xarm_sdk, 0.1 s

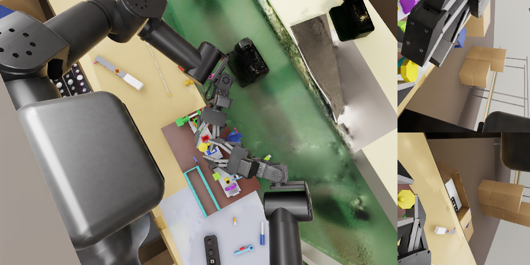R 261 -16 237, -58 73 -36, 70 67 23, 44. L 254 7 206, -69 -68 -23, -72 68 13, 38. Camera 192 -67 973, 8 16 -98, 88 -48 0
right.set_servo_cartesian([260.7, -15.6, 236.7, 147.8, -65.0, 163.5])
right.set_gripper_position(348)
left.set_servo_cartesian([253.7, 6.7, 205.7, 150.9, -74.4, -105.4])
left.set_gripper_position(300)

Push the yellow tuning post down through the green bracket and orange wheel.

right.set_servo_cartesian([252.9, -8.9, 232.9, 146.8, -65.0, 165.2])
right.set_gripper_position(315)
left.set_servo_cartesian([253.6, 6.7, 205.7, 150.9, -74.4, -105.3])
left.set_gripper_position(207)
